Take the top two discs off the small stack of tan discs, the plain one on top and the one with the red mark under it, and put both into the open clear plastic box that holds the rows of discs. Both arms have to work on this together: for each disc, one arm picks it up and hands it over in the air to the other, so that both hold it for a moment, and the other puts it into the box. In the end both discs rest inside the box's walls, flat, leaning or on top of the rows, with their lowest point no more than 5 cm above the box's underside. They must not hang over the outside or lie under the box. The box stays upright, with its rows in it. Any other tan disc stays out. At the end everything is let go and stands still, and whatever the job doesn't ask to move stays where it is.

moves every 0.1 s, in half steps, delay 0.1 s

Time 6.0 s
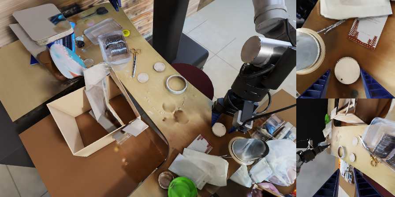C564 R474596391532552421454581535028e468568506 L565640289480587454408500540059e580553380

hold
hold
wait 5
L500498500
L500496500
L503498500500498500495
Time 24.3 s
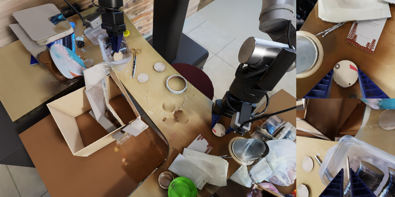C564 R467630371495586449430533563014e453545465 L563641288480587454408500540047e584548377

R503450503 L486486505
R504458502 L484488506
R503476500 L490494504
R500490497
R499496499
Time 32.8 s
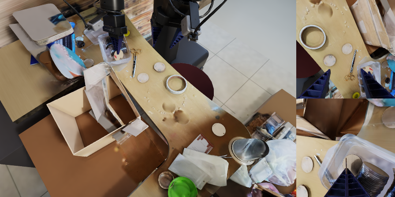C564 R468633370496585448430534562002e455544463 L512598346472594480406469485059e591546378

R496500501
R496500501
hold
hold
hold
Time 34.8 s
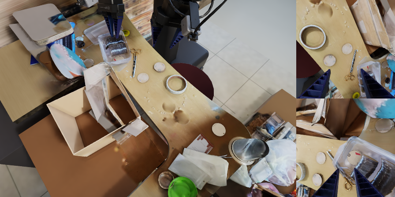C564 R468613373496585448429534562030e444537467 L512598346472594480406469485059e591546378

hold
hold
hold
hold
hold
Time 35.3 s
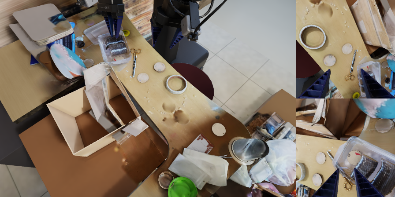C564 R468613373495585448429534562030e444537467 L512598346472594480406469485059e591546378

hold
hold
hold
hold
hold
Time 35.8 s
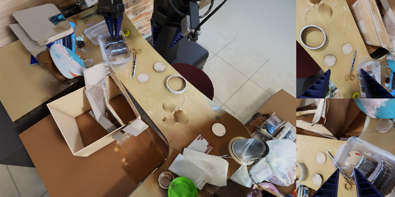C564 R468613373495585448429534562030e444537467 L512598346472594480406469485059e591546378

done
